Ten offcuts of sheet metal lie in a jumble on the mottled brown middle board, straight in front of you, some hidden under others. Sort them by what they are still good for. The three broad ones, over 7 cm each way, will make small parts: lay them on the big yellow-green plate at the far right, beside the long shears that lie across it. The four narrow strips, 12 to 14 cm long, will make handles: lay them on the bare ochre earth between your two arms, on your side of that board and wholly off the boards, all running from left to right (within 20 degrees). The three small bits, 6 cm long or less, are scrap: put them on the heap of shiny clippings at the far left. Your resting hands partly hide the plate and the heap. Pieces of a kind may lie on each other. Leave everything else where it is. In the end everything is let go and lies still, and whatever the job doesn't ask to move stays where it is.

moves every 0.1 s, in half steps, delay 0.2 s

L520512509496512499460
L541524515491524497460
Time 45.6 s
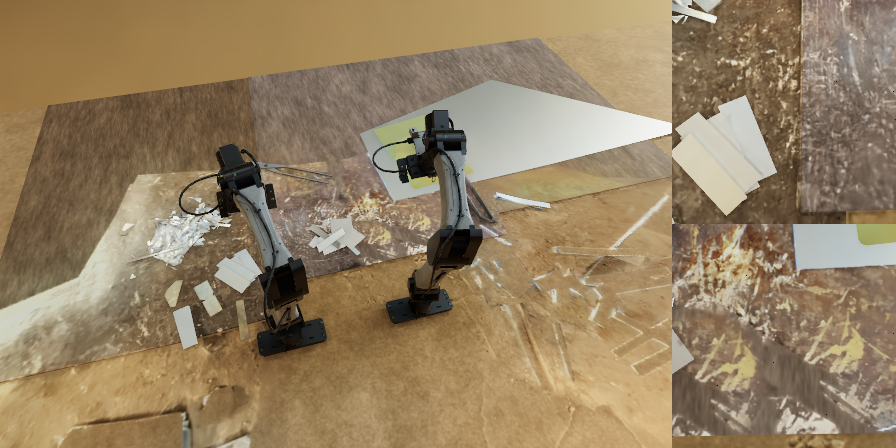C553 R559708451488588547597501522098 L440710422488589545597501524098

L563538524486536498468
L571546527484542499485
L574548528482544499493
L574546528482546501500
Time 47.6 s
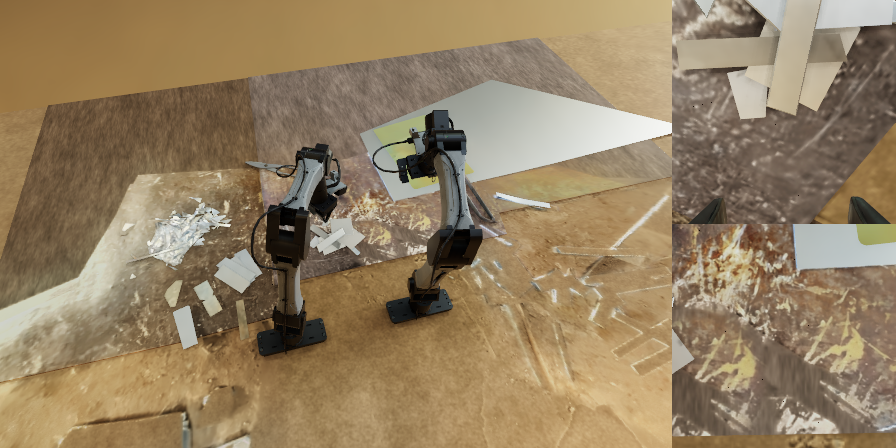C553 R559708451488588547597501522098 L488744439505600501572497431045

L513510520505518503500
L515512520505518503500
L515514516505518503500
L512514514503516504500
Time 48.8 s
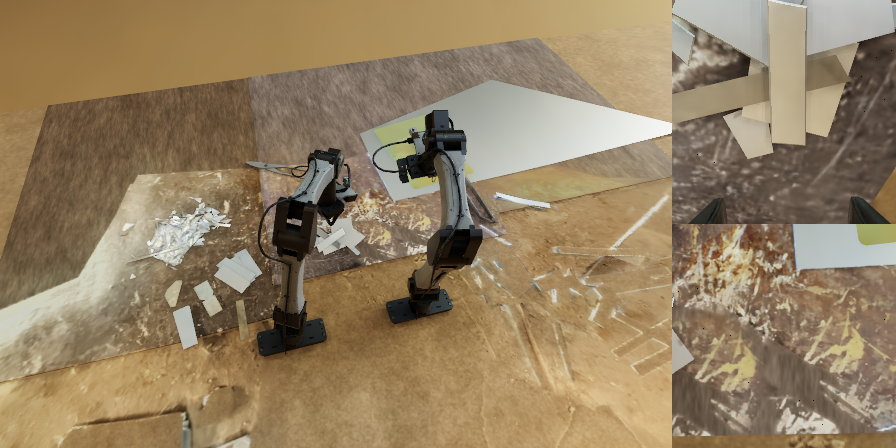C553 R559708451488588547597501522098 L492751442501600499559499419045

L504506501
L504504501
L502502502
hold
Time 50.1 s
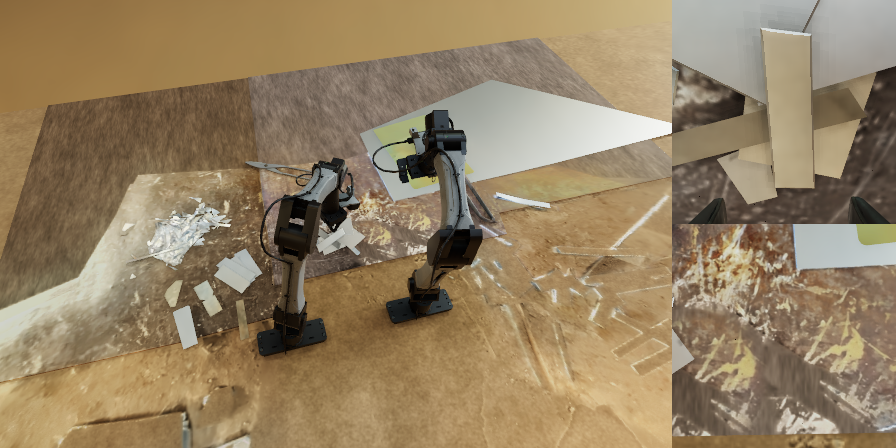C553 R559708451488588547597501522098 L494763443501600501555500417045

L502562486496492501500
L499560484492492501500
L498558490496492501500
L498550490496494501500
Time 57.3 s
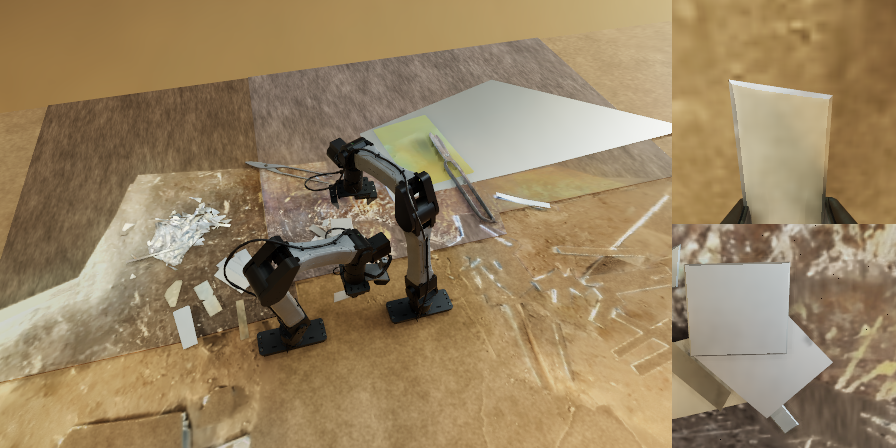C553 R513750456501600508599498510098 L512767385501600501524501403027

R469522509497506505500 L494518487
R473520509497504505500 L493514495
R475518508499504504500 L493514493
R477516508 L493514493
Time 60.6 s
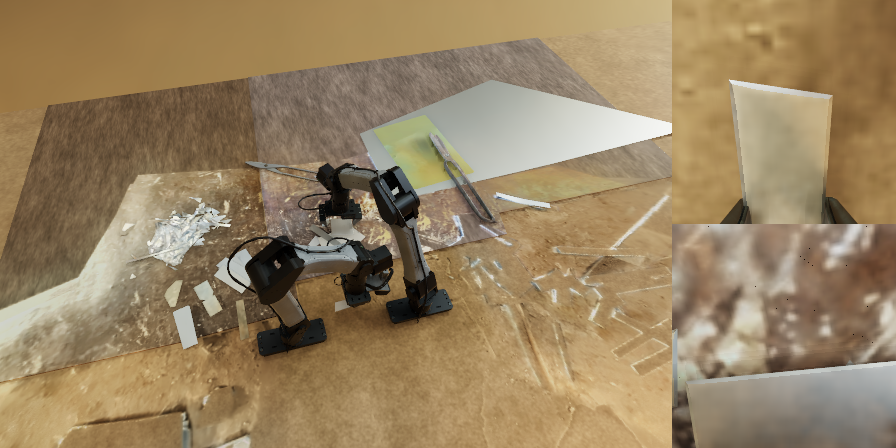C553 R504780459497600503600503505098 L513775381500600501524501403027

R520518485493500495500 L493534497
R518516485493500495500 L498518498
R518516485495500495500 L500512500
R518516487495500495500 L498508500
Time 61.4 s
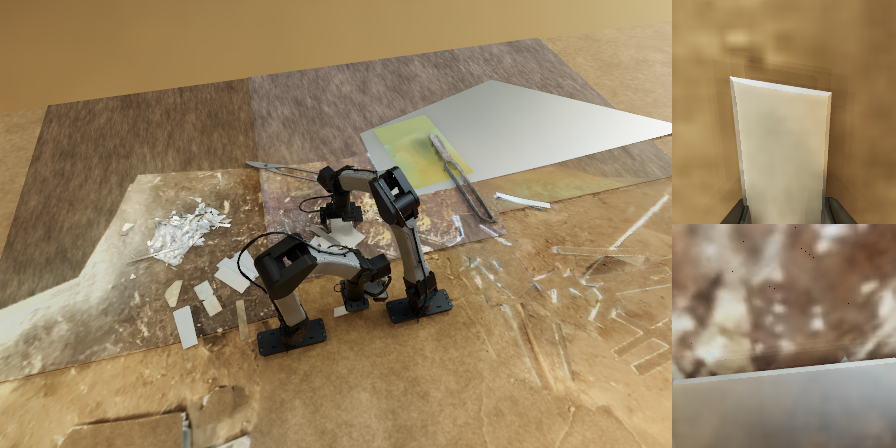C553 R505782458498600502600502505097 L512784381499600500524500403029

R505506495498500498492
R505506495498500498492
R505506495498500498492
R505506495498500498492
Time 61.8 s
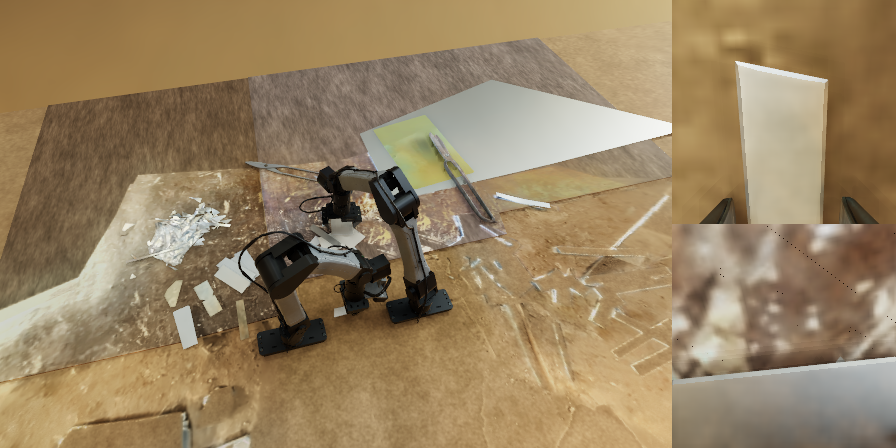C553 R505782458499600502600501505087 L512784381499600500524500403038

R505506495498498498492
R503506495498500498492
R503506495498500498492
R503506495498500498495
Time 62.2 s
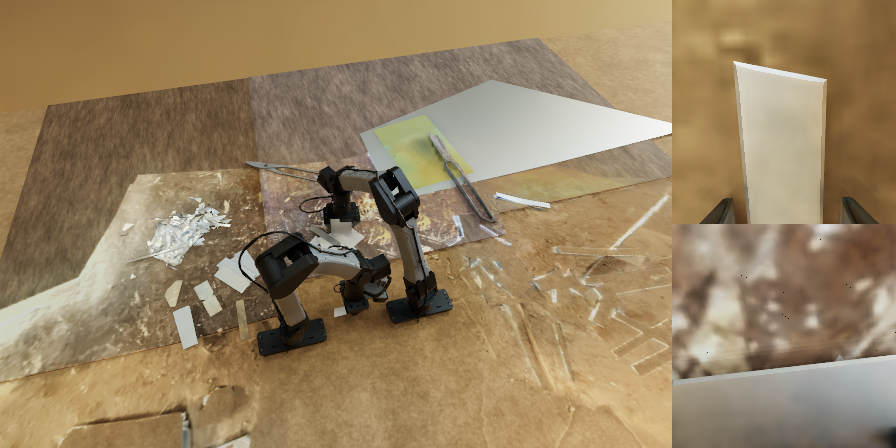C553 R505782458499600502600501506078 L512784381499600500523500403038

R503506495498500498495
R502494498500500502506 L507488503505498493500
R498482502503500504500 L513476508508498488500
R495466507507500507500 L524458512513498480500
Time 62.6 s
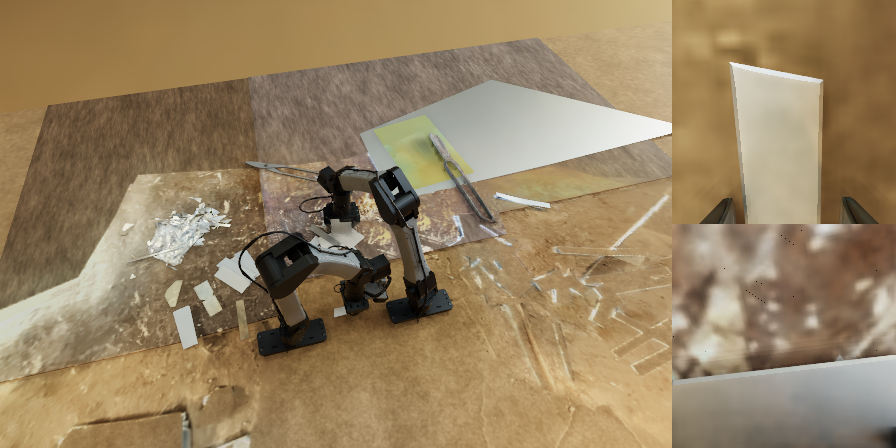C553 R505782458499600502600501506077 L512784380499600500523500403038

R490448516512500510500 L534446519514498475500
R486426523516500512500 L536430520514498475500
R479402530521500515500 L538418522514498475500
R480388528518500513500 L529410515511498482500
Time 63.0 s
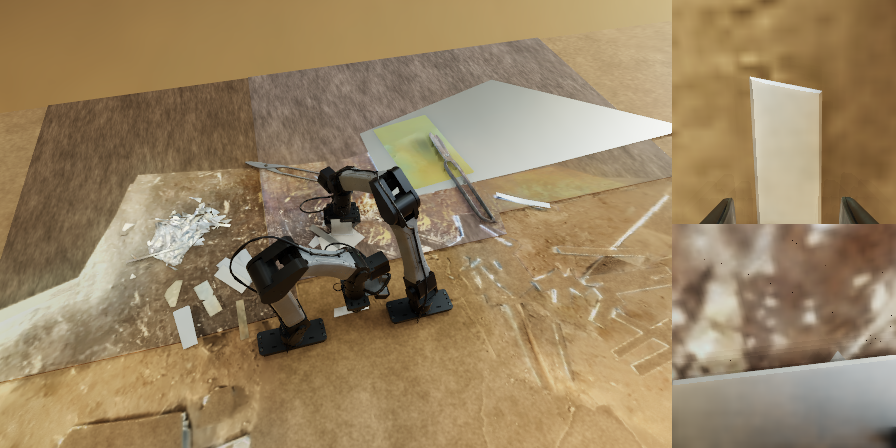C553 R505782458498600502600501506077 L514780382507600504523502403038

R482382525516500512500 L513412508506498489500
R487390518514500510500 L496426501504498497500
R492402513512500510500 L491436497502498498500
R488420516512500510500 L500452500
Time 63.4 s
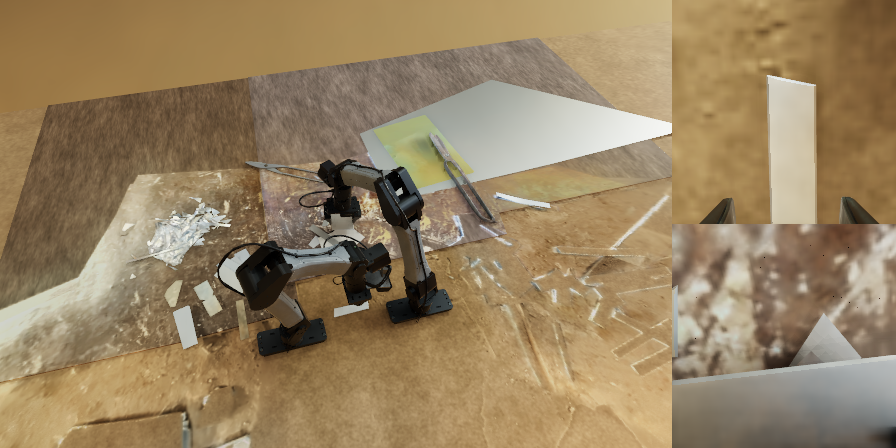C553 R505773457498600502600502506077 L515769382511599506523503403038

R485434521514500512500 L509466505505498493500
R484442523516500512500 L513474506505498493500
R485444521514500512500 L511476506505498493500
R487444520514500510500 L512476508505498493500
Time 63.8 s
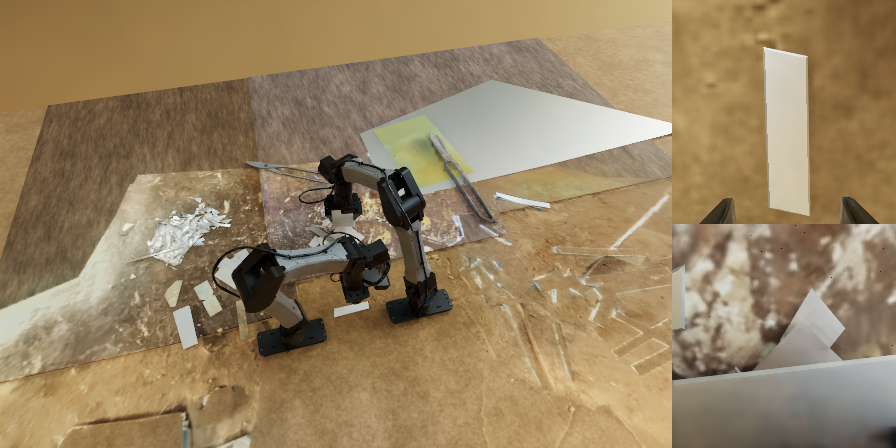C553 R506769456499600501600501506077 L513765381509599505523502403038

R487444520514500510500 L512476508505498493500
R489452518514500510500 L509482507505498493500
R494470511509500507500 L503488504
R499490504 L500494502
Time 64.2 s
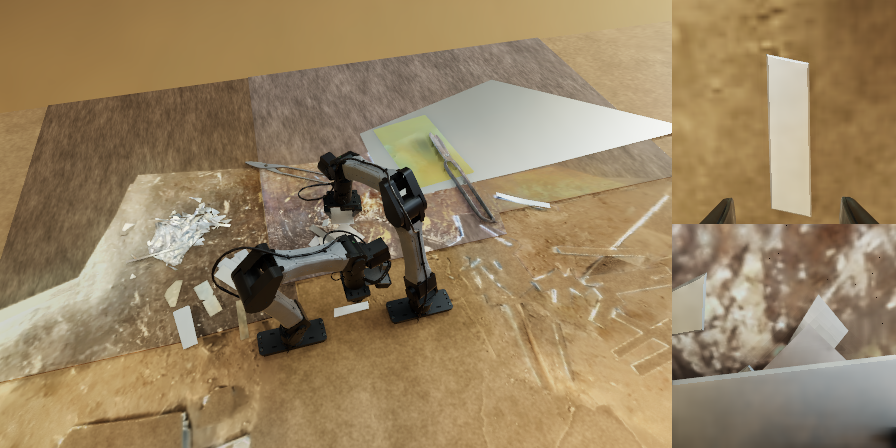C553 R505765458496600505600504506077 L514763382511599506523503403038

hold
R500504502
R500504502
R500506500
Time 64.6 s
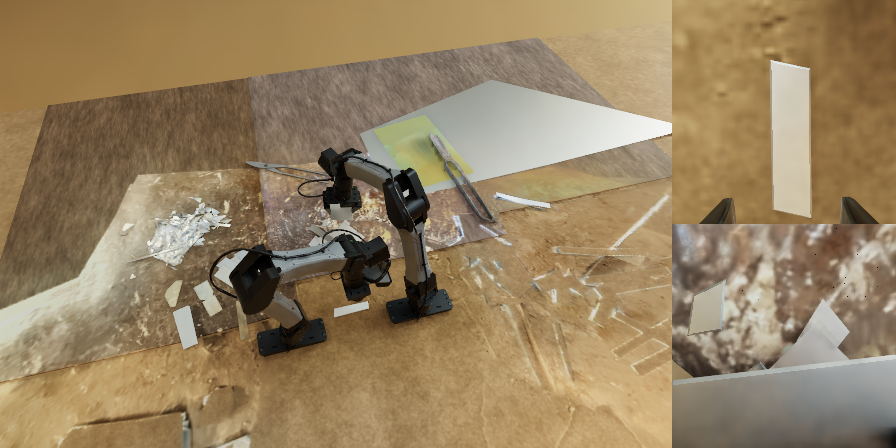C553 R504762459494600507600506506077 L514762382512599507524503403038

R502506500
R502506500
R502506500
R502506500
R502506500
R502506500
R521506515
R542504532504500497500
R560504547506500499500 L495498519498494502500
R565504550508498499500 L488494538498486502500
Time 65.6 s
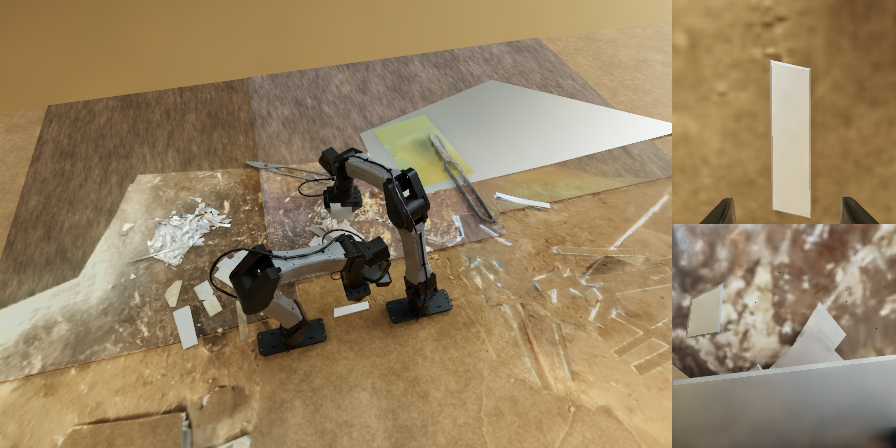C553 R506762460494600508600506506077 L514762382512599507525503403038

R566506546508496497500 L486494549498482502500
R568506541507494495500 L481496558497480505500
R572506541507494495500 L479496566495478507500
R574506542507494495500 L478496575495476507500
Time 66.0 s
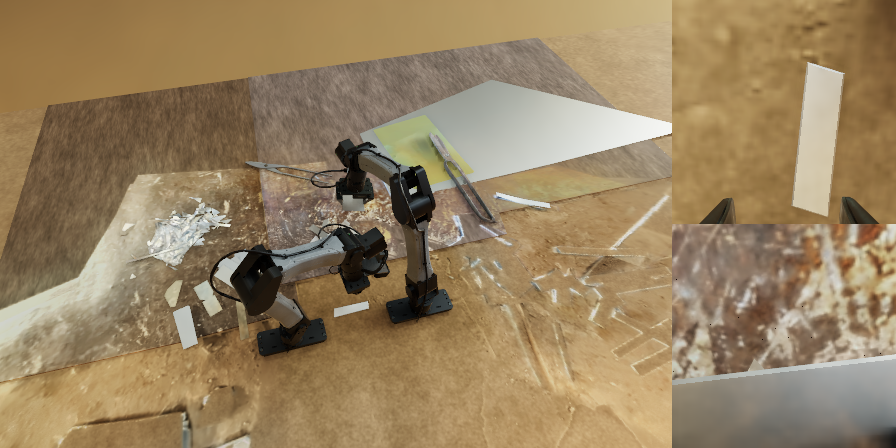C553 R515761469493599512600507503077 L513760387513599508532504405038

R574506544507494495500 L476496577495476505500
R572508545505494495500 L474496575495476505500
R571508547507494495500 L474496575495476505500
R568508554507494495500 L476496575493474505500
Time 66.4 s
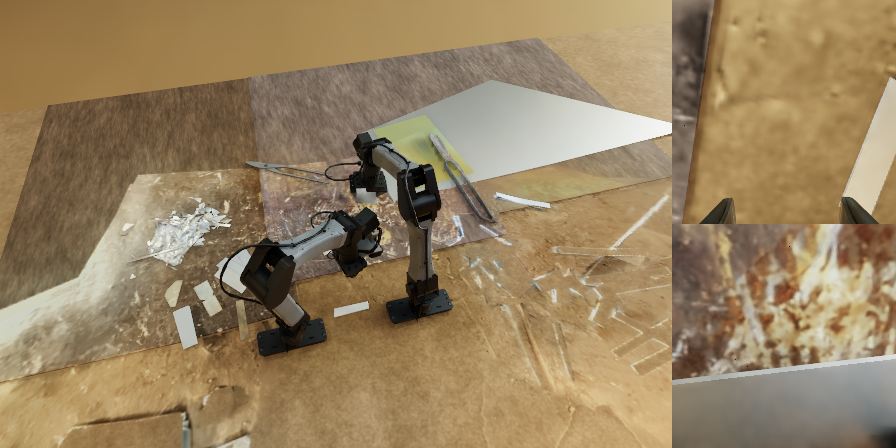C553 R528761478493598517600507504077 L509758401509599509550503414038

R566506558507494495500 L476496577493474505500
R565506560508494497500 L476498577492472503500
R565506560510494496500 L474498577494472503500
R563506561510494498500 L474498575492470503500
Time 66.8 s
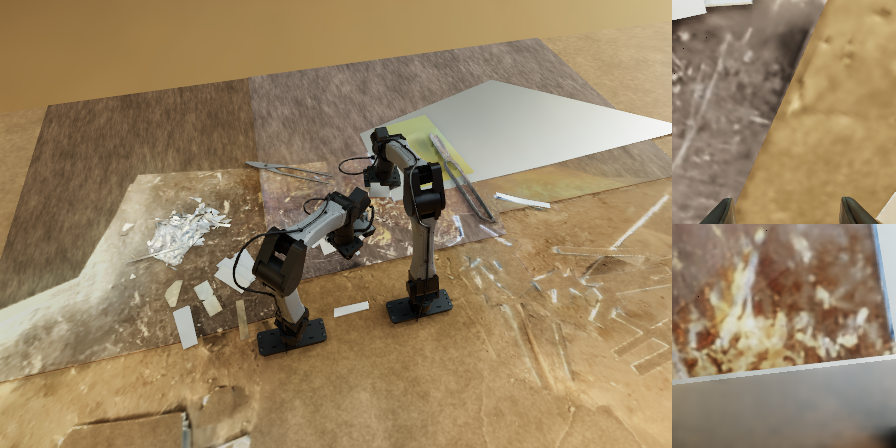C553 R540761486494598520600505504077 L506755414506600508564503423038

R560508557508494499500 L474500575492468503500
R560508559508494499500 L474500577492468503500
R560508559508494499500 L474502577492466503500
R559508559508494501500 L475502579492466503500
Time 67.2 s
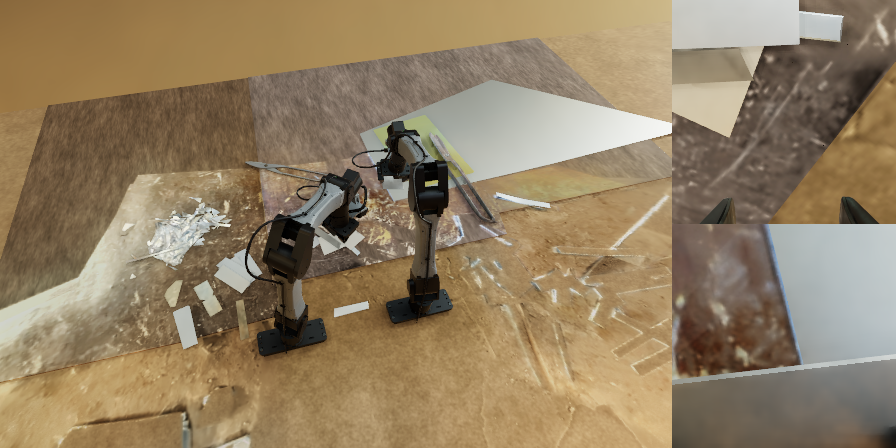C553 R552761495496597526600503504077 L502752427504600507576502435038

R559508559506494501500 L473504580492464503500
R559510559507494503500 L471504580492464503500
R558512555507494503500 L471506580492464503500
R557514551505494503500 L471516580492464501500
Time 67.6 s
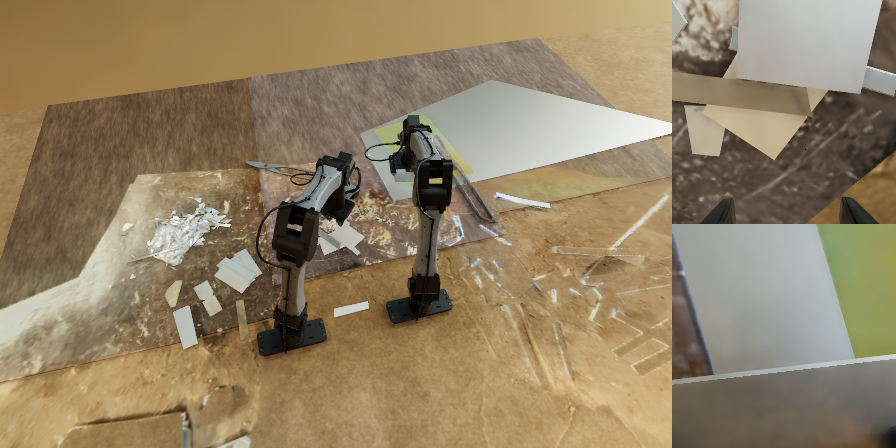C553 R563761504497595530600502504077 L499750439502600506585501447038

R553514550504494501500 L472524576492466501500
R546514547504494501500 L475530567492468501500
R532514535503494504500 L480530552492474501500
R525514528503496504500 L486538537492478501500
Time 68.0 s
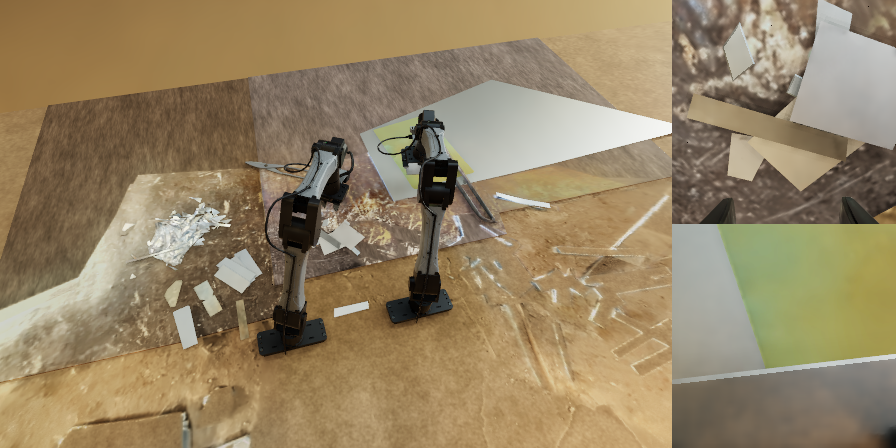C553 R576761514497594535600501504077 L495749454501600504594500465038

R518514525 L488546526492480501500
R516514522 L489550518492482501500
R513516518501496504500 L488548514492484501500
R511516516 L490542514494486501500
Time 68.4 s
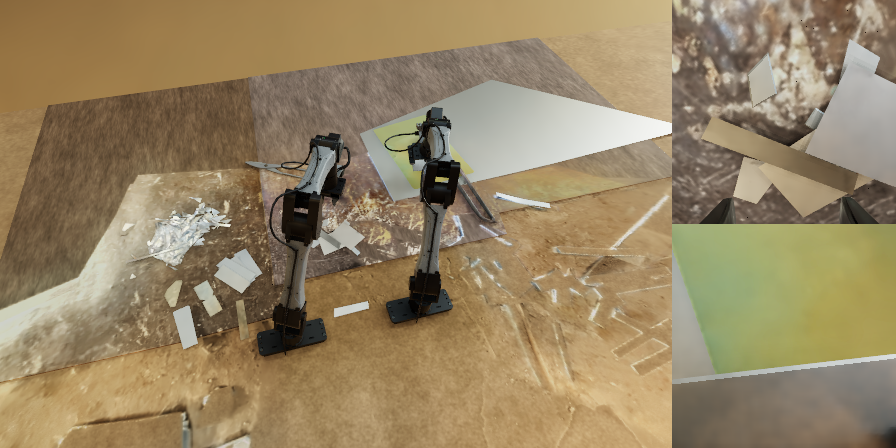C553 R581761519497593537600501505077 L493751460501600503597500474038

R509516515 L490542514494488501500
R506516513 L490542514494488501500
R506516513501498504500 L490544514494490501500
R506518511 L490542514494490501500
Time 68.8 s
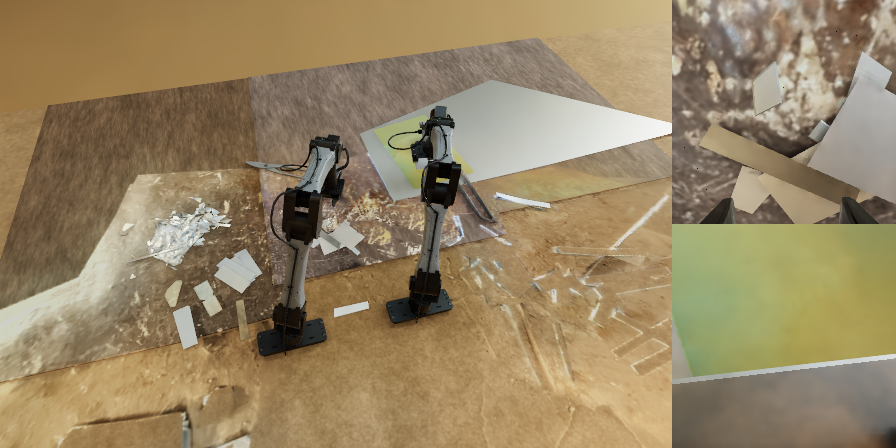C553 R584761522497592538600501506077 L493755462500600502598500481038

R501516508 L491536510494492501500
R499516506 L493532507494494501500
R495516505 L493526507496496501500
R494516503 L493524507
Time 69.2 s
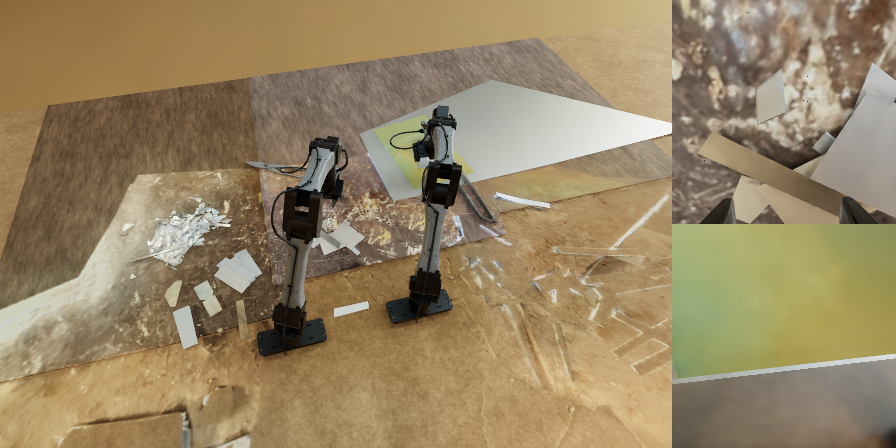C553 R586762523497592539600501506077 L492757463500600501599500485038

R494516501 L493526507
R494516501 L493526507
R494514501 L494522503
R496510501 L498514500
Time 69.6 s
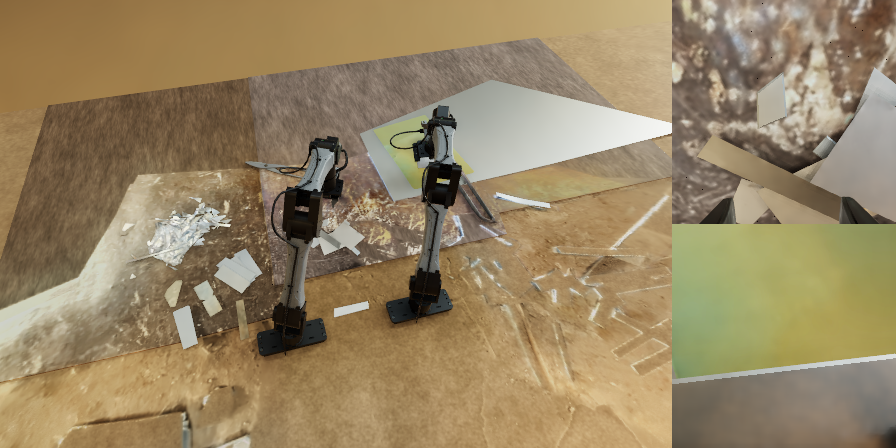C553 R586762523496592539600501506077 L492758463500600501599500485038

L500506500
hold
hold
hold
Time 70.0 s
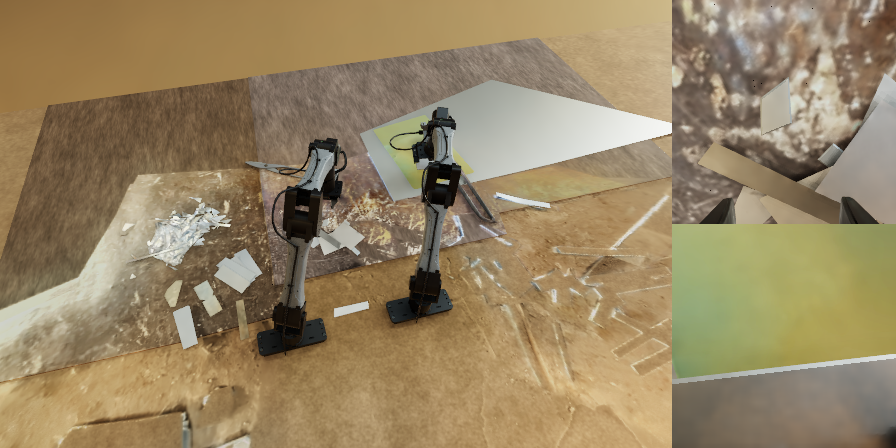C553 R585764523495592538600503507077 L491760464500600499599500486038

L498526498
L493548497
L489574484494500501500
L487578480492500501500
L489558482494502501500
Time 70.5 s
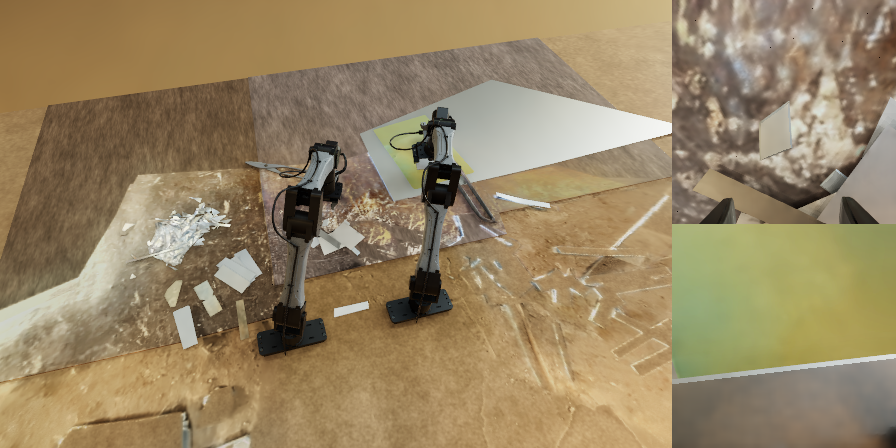C553 R585764523495592538600503507077 L491765466500600501599500486038

L493554483
L493562485
L495554483494504501500
L495542481492502501500
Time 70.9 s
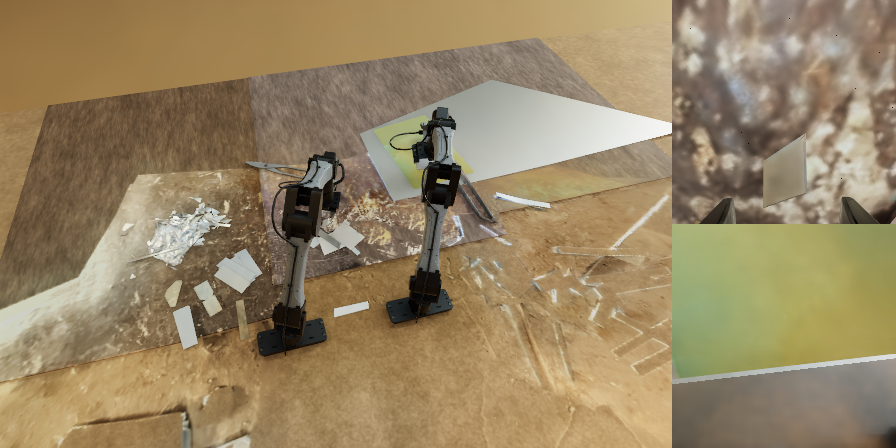C553 R585764523495592538600503507077 L490776465500600502599500487038

R500520512 L495528483494504501500
R498540523 L495520485
R497562531 L497516484494504501500
R495574531 L498512486494504501500
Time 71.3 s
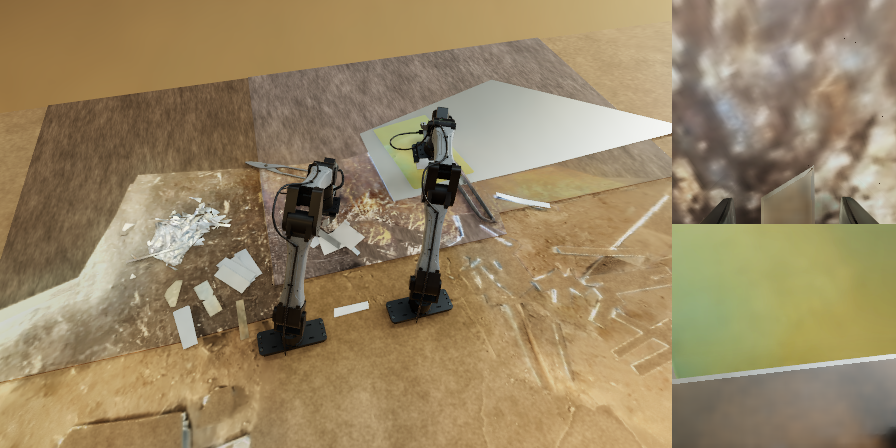C553 R586764524495592539600503507077 L490782465500600501599500488038

R494558523 L498512486
R494538513 L498512486
R495514507 L498510488
R494510501 L498510486
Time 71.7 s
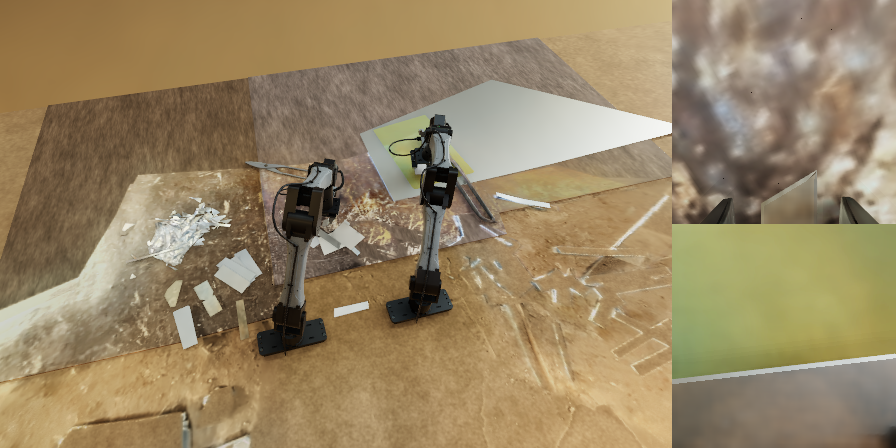C553 R586776528495593537600503507077 L490782464500600501599500488038

R493510493 L498510488
R493504495 L498510488
R495504495498502500514 L498510488496502501495
R495504495498502500512 L498510488496502501495
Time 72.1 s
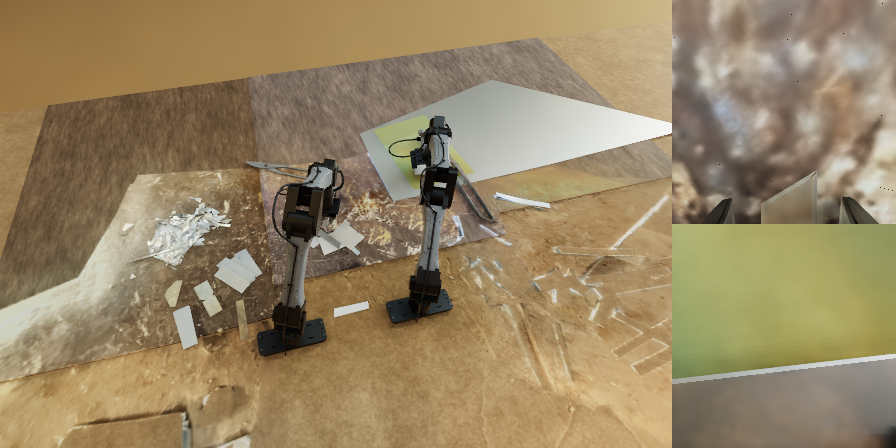C553 R586777529495592539600502507077 L490782464500600500599500487038

R493504493498502500506 L498510488496502501492
R493502493 L498510488496502501492
R495494495 L498510488496502501492
R496480503 L498510488496502501492
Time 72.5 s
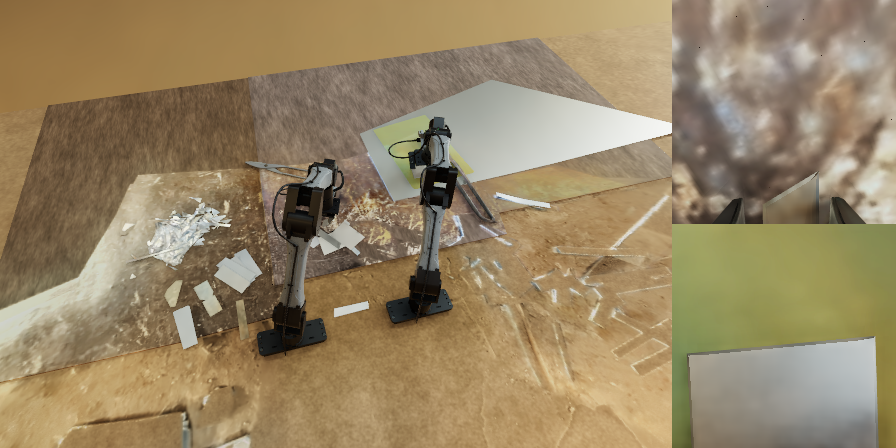C553 R586778529495592539600503507089 L490782464500600501599501487031

R496480503 L498510488496502501492
R496480503 L498510488494500501492
R498480502 L498510488494500501492
R501484504 L498508490496500501495
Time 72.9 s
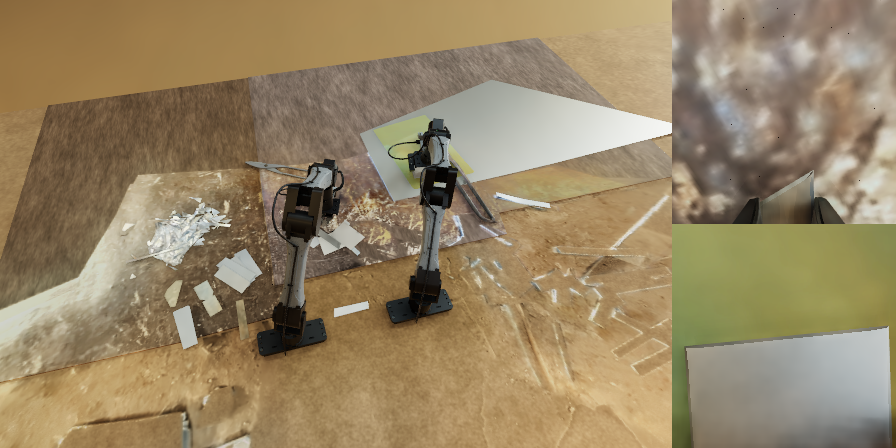C553 R586780528495593537600503506089 L490782464500600501599501486019

R502490502 L499510492496500501495
R503476491 L499496492498500500506
R503456481 L499484496502500500500
R504430473 L502472502506500497500
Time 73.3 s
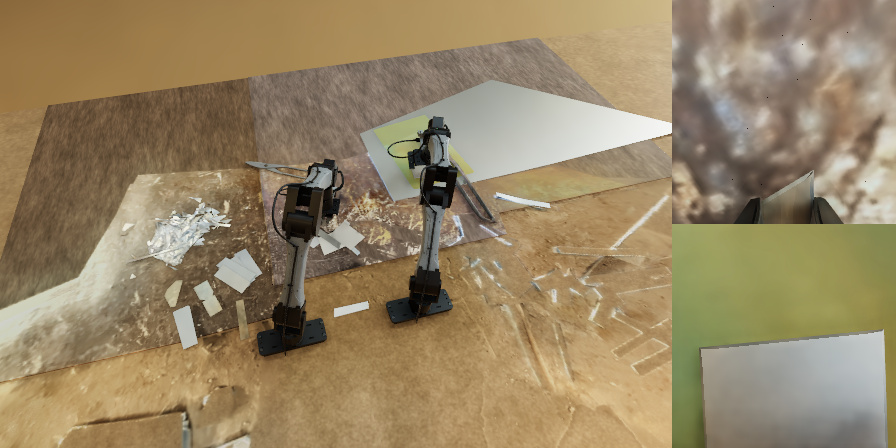C553 R585778528495592538600503506089 L490782464500600501599501486019

R507416468 L504460510510500496500
R508428472 L505452515512500498500
R508442472 L504430524516500497500
R507452470 L506406534521500494500
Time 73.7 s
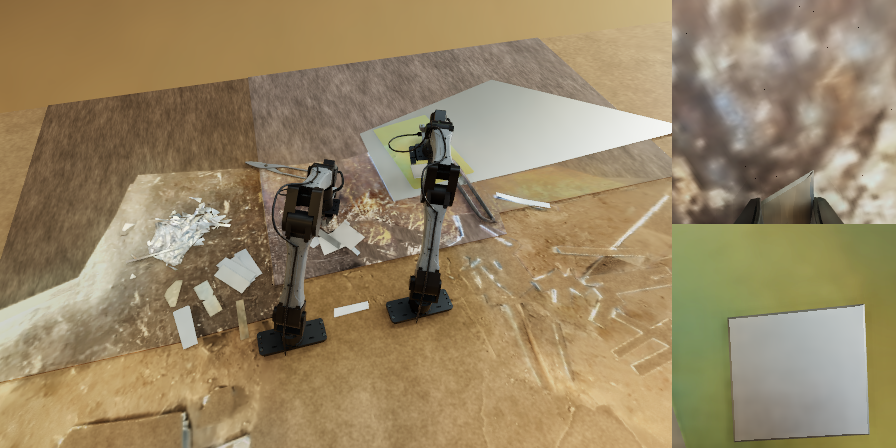C553 R585766525495592539600503506089 L490782464500600501599501486019

R509474480 L508394533521500494500
R511484494 L508386535523500494500
R512492500 L507390531524500496500
R512494500 L507402529522500496500
